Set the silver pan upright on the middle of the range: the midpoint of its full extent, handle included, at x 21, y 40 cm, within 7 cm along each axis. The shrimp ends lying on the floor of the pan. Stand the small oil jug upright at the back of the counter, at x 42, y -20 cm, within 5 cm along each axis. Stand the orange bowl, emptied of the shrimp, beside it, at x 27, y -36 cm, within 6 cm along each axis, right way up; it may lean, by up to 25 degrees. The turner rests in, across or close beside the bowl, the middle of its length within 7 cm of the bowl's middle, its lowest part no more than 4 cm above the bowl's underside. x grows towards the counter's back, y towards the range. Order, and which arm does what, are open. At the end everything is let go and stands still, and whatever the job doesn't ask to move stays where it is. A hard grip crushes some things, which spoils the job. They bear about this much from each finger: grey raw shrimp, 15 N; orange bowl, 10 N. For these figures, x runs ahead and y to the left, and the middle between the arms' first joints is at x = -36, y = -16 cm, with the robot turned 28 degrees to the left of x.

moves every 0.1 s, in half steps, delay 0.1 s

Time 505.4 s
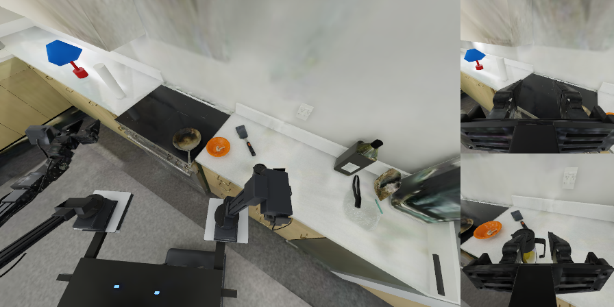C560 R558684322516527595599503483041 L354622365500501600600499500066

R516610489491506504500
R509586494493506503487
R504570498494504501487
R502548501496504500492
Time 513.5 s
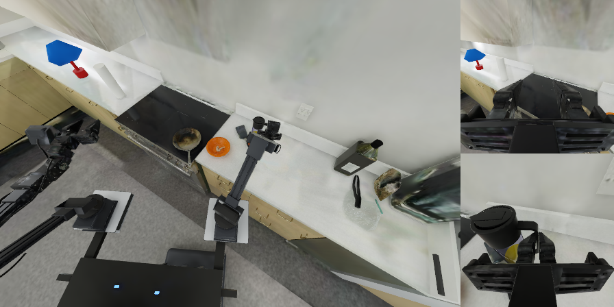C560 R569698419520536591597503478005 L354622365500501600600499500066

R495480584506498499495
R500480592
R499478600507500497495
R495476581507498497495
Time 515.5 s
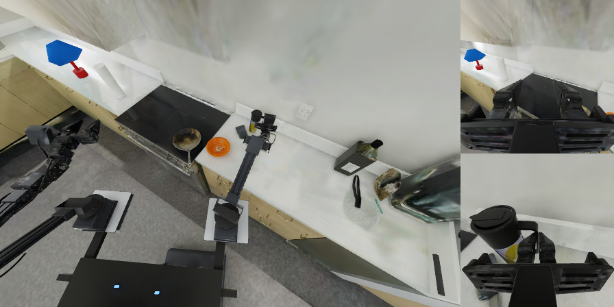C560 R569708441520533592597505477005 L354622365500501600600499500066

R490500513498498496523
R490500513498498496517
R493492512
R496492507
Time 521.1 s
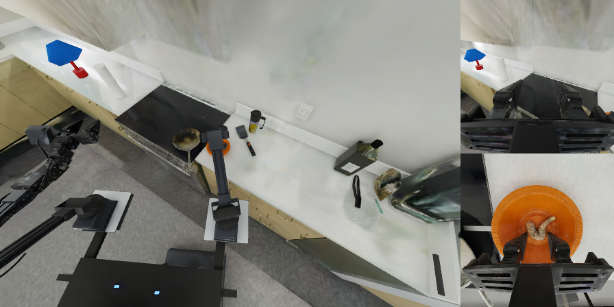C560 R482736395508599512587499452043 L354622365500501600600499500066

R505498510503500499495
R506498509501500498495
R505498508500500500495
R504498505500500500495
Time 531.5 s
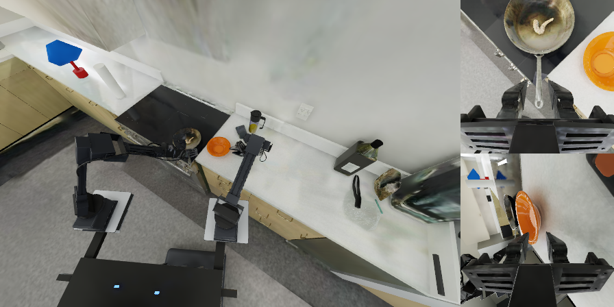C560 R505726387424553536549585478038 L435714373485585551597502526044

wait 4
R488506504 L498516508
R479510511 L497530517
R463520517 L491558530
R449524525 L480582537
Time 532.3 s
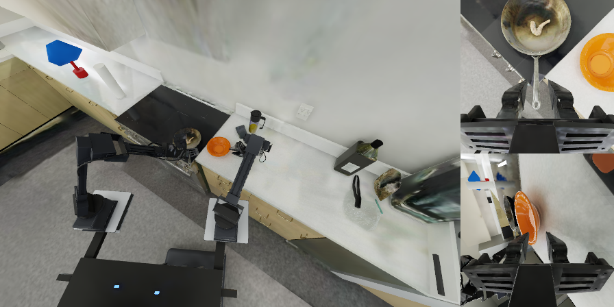C560 R503729387424553537548585476038 L436716376487584552597500525044

R458516523 L478566529
R470508522 L481558523
R476506523 L485558524
R480506521 L486556519
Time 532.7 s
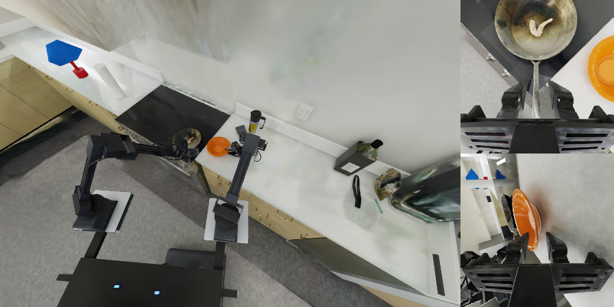C560 R497732390423553536547585476038 L435725381486584552597500525044

R479506520 L483546516
R483500516503498499470 L483532508498498503460
R490498513503498499470 L486524501498498503460
R494496513503498499482 L487520499498498503470
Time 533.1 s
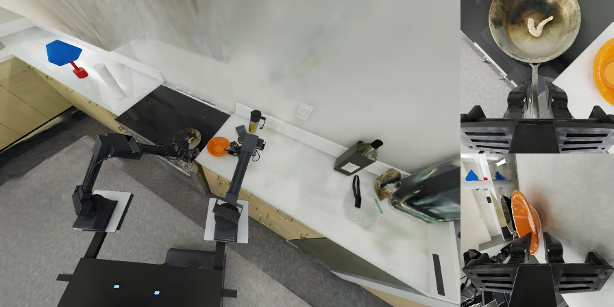C560 R495733391423553536547585476010 L434728383486584552597500526013

R495496511 L489520495496500502488
R495496511 L489520495496500502488
R494496510 L489520498498500503488
R496496507 L490518496
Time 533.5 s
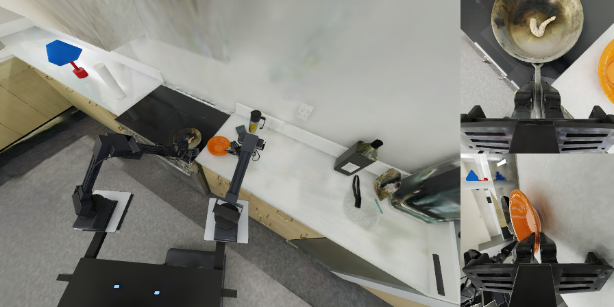C560 R495732392424553536548585476009 L434728383486584552597501525013

R495492504 L492512498
R497486501 L490508496
R499468502 L490506496
R501454503 L492504498
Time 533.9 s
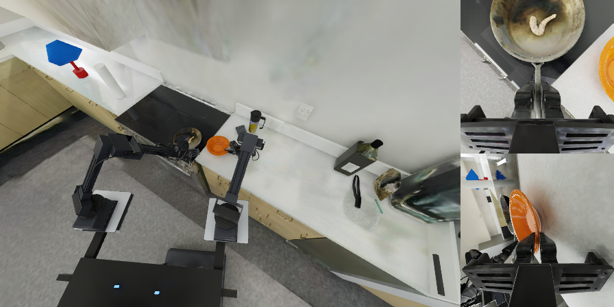C560 R494732392423553536547585476009 L434729383486584552597501525013

R501452503 L492502498
R502456501 L492502498
R500460500 L492502498
R500464500 L492502498
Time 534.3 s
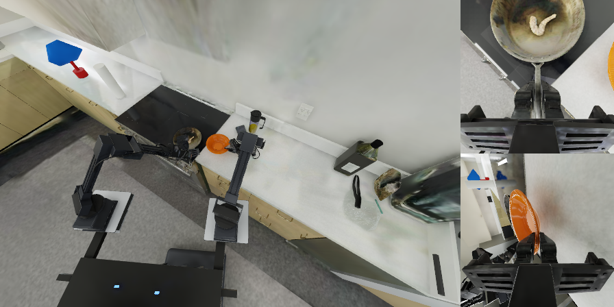C560 R494726392423553536548585476009 L434729383486584552597501525013

R500468500 L492500498
R500468500 L492500498
R500470500 L492502498
R500470500 L494498499
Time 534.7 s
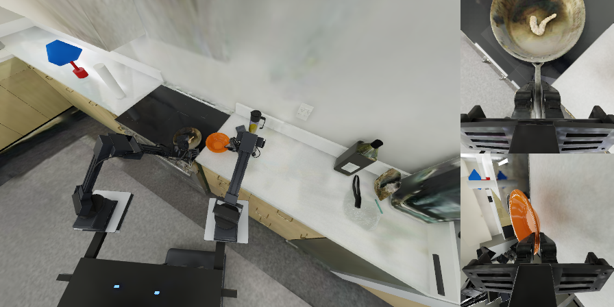C560 R494723392423553536548585476009 L434729383485584552597502525013

R500472500 L494500499
R500478500
R501484498
R501486498 L499496502
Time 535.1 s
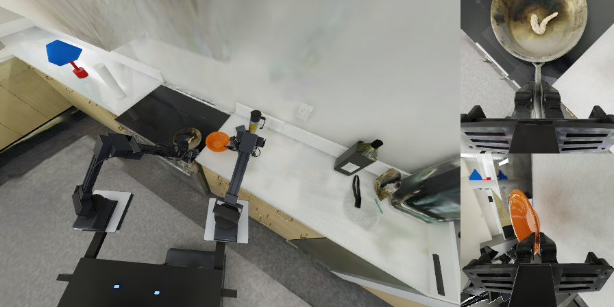C560 R494721392423553536548585476009 L433729382485585551597502525013

R501486498
R502490501 L501498503
R502494501
R502496501 L501496503
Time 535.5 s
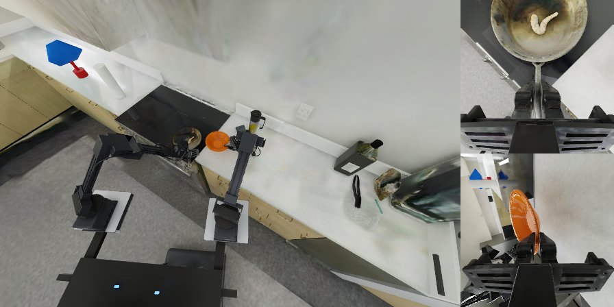C560 R494720392423553536548585477009 L433729382485585551597502525013

L501496503
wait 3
R518500497501504498500 L490498517
R536500494501508498500 L480500532500504500490
R574500487501514498500 L457500565500508500490
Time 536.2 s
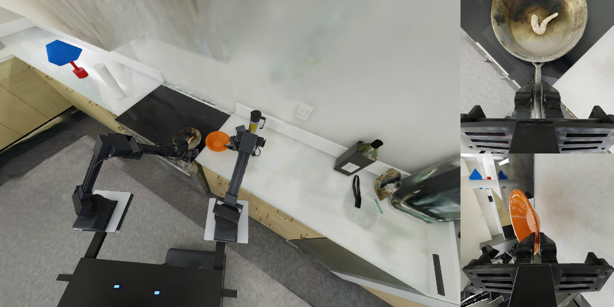C560 R495719391424553536548585476009 L432729384485585551597502525013

R609500483500522500500 L439500592500510500490
R633500478500528500500 L427500608501512498490
R642500475503530499500 L424500613501512498490
R639500473503528499500 L429500611501514498490
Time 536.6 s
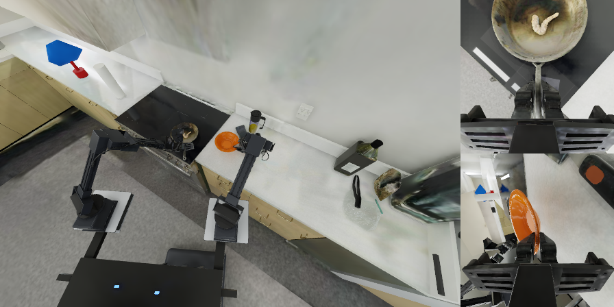C560 R515719389430554547544584469009 L420728400489585551598503518013

R637500472500528500500 L434504607501514498490
R636502473500528500500 L440504606501514498490
R638504477500528500500 L441506604501512498490
R638508474500528500500 L440508602500512496490
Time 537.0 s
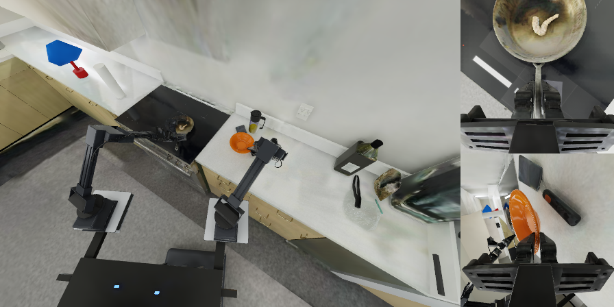C560 R539718384439554559539584463009 L408728418492585552600504509013

R632512473499528502500 L440506602500512496490
R619514475499526502500 L445506593500510496490
R610514478499524502500 L449506586503506495490
R591526481500520500500 L458506575503506495490
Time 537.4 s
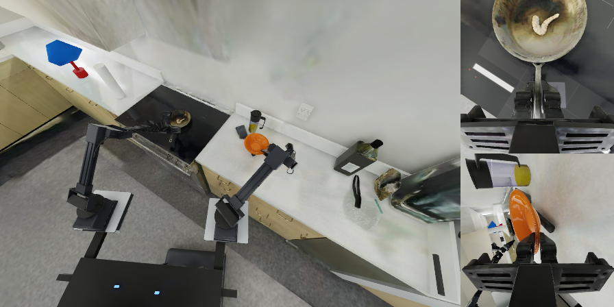C560 R560718380449554567532584457009 L397728434497585552600503501013

R580536484500516500500 L465506568502506497490
R558546489499510502500 L471504559502506497490
R543552491499506502500 L472504553
R526552492 L475502548502504497490
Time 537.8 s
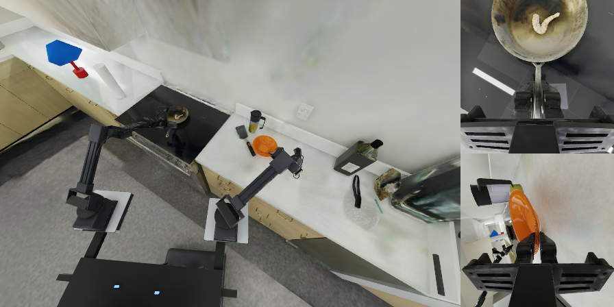C560 R570723379453554570530584455009 L390729444500586552600502497013

R518548494 L478502543
R513540494 L484504534503504499490
R512536496 L487504529
R512532496 L490502524
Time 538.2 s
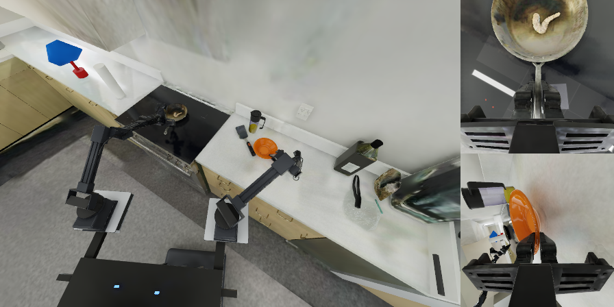C560 R571729378453554570529584454009 L387729449501586551600502495013

R512528496 L491502523
R509520496 L497502517
R509516496 L499502513
R509512496503502499529 L500502512504502498532
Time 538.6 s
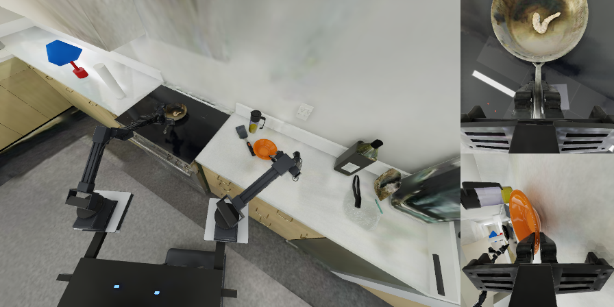C560 R571731378453554570529584455009 L386729451501586551600502495013

R511510497503502499529 L499502509504502498532
R510510495501502498518 L502502508503502499525
R510510495 L510496511504502500506
R509508496 L516496508
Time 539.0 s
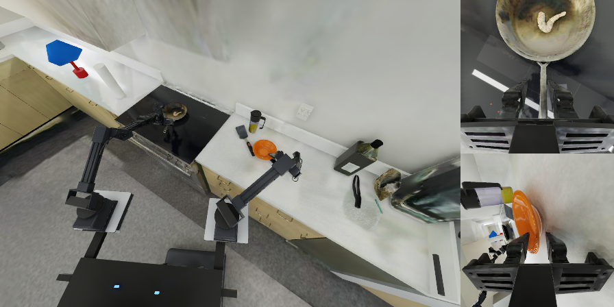C560 R571732378453554570529584455036 L383730451501586551600501496044

R504506498 L516494505
R503504499 L513496501
L509498501
L504498500
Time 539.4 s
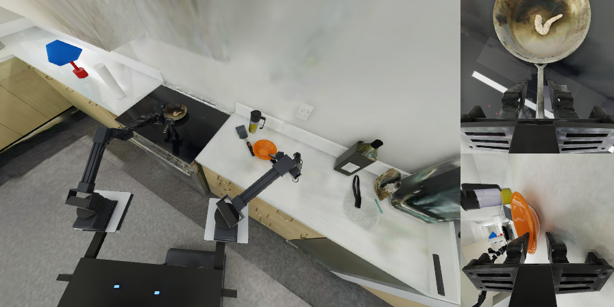C560 R572733378454554571529584455036 L385729452501585552600501495044

hold
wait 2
R512486481 L499484490
R521474461 L498468480
R518450459497490493500 L499434467
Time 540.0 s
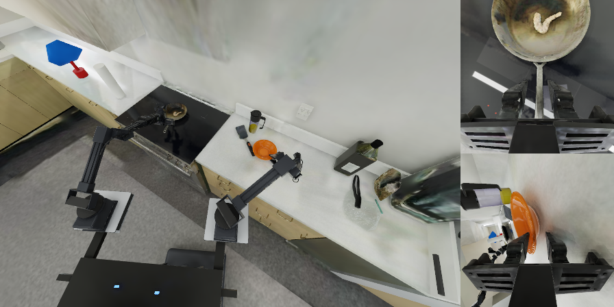C560 R573733376453554570529584455036 L385730450501586551600502495044

R507428466494480487500 L501402461
R480426502490466478500 L501402461
R457438528488456474500 L501416461
R438450547486448470500 L499436467
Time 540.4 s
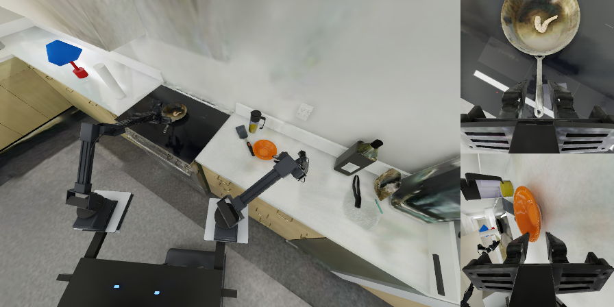C560 R574724371450563560545578456036 L385717443501585552600502495044

R438450556486446466500 L500446474
R444450557488446462500 L499456478
R449454556491448461500 L502462482
R451462557491450461500 L501474487
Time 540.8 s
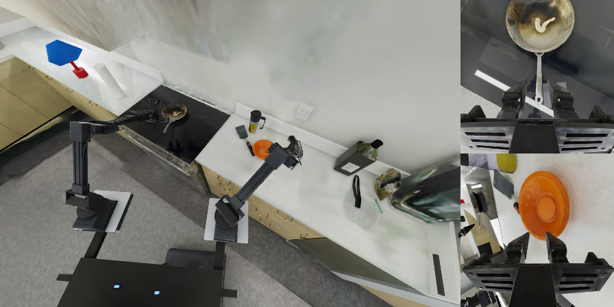C560 R564719379448577537571563469036 L385710440501585552600502495044

R448466557489452460500 L500480493
R447472559490452459500 L500486496
R446474561492452460500 L499484497
R445480563492452460500 L499484497
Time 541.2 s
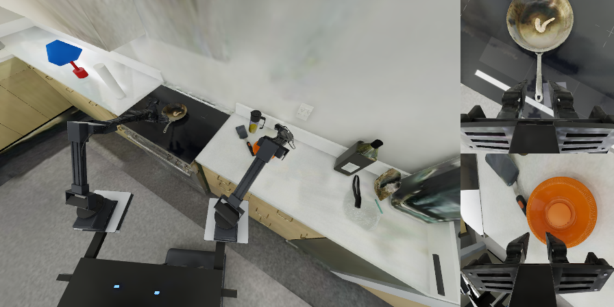C560 R556718387458590516589544489036 L385710439501585552600502495044

R444482564493452458500 L499486497
R442486563493452458500 L501490498
R440492564496454457500 L501496498
R442498556495460462500
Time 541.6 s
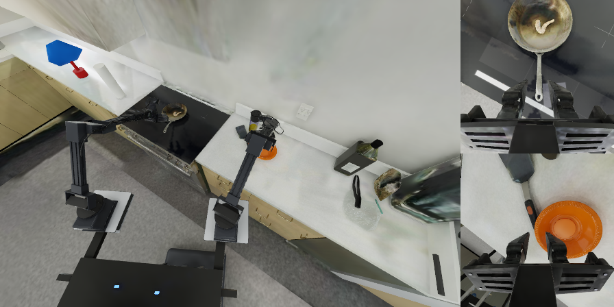C560 R548716397479598502597520516036 L385708439501585552600502495044

R449502548497466467500
R461500540498474473500
R468502532499480478500
R475498525501486484500
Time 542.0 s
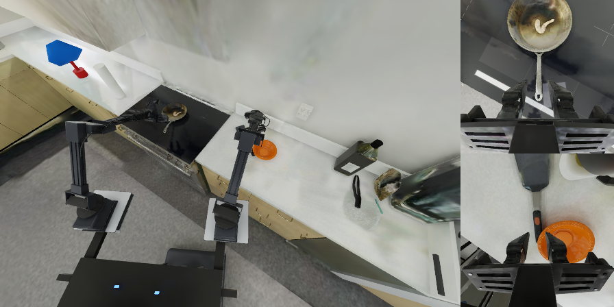C560 R541716403496600497594505533036 L385708439501585552600502495044

R480498521500492488500
R483496516501496494500
R485496512
R488494512
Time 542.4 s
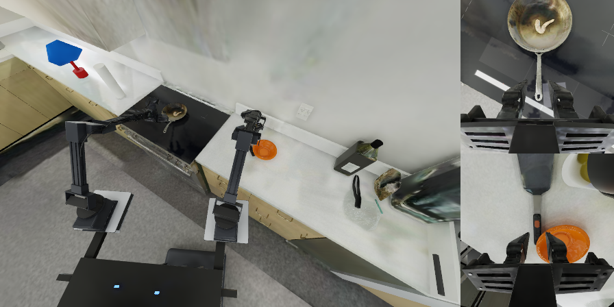C560 R540717404500600497593501537036 L385708439501585552600502495044

R489496510
R489498507
R490496508
R488496509
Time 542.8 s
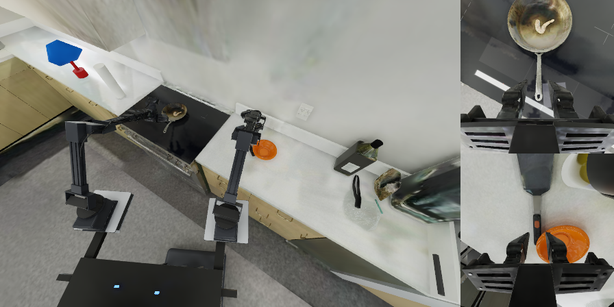C560 R540716405500600497593501537036 L385708439501585552600502495044

R491496506
R495496504
hold
R502498501
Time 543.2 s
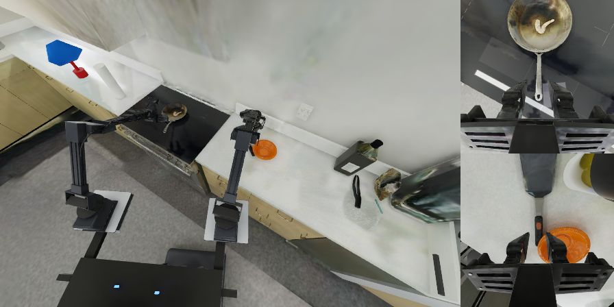C560 R538716406501600497593500537036 L385708439501585552600502495044

R503498499
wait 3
R503524499
R503548502
R504576498
R503586499498502499500
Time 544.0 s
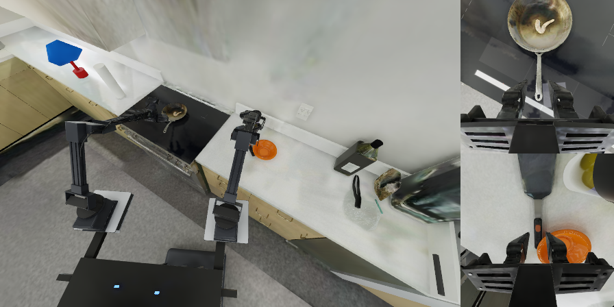C560 R538722406501600498593500537036 L385708439501585552600502495044

R503566499
R501546498
R503534499
R503524499500500500463
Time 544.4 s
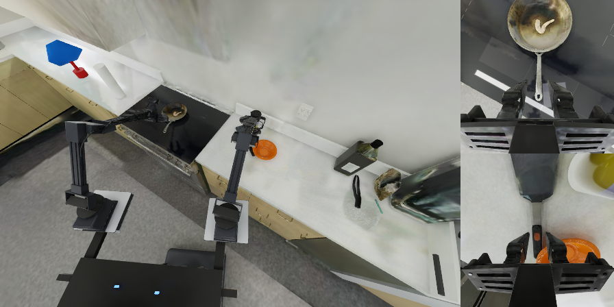C560 R539731406501600498593500536036 L385708439501585552600502495044

R501516498500500500463
R501508498500500500476
R500510496500500500476
R500510496500500500476
